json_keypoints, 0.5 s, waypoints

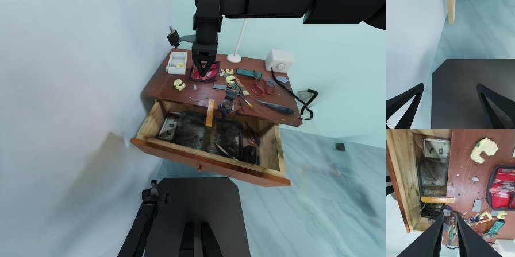R 576 -13 156, -1 1 -100, 99 -15 -1, 22. L 221 224 -363, 50 0 -86, -1 -100 -1, 99. Base. Camera 219 24 382, 50 0 -87, -1 -100 0
{"right": {"points": [576.9, -13.8, 276.0, 555.6, -9.7, 156.2, 596.7, -16.1, 155.9]}, "left": {"points": [160.8, 223.8, -259.0, 220.6, 164.7, -363.2, 221.4, 283.6, -362.3]}, "base": [0.0, 0.0, 0.000]}

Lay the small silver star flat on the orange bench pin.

{"right": {"points": [577.0, -13.8, 276.0, 555.7, -9.7, 156.2, 596.7, -16.1, 155.8]}, "left": {"points": [160.8, 223.8, -259.0, 220.5, 164.6, -363.2, 221.4, 283.6, -362.3]}, "base": [25.7, 1.0, 0.011]}
